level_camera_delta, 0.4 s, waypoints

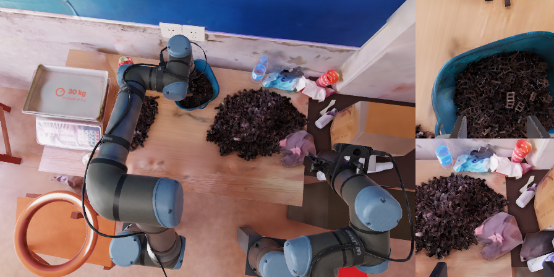R 350 829 118, 7 87 48, 99 0 -13, 87. L -83 1098 459, 0 100 0, -15 0 99, 60. Camera 1254, 0 98 21, 100 0 0

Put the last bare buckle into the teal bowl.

R500500500500500500501 L496493480500500500527
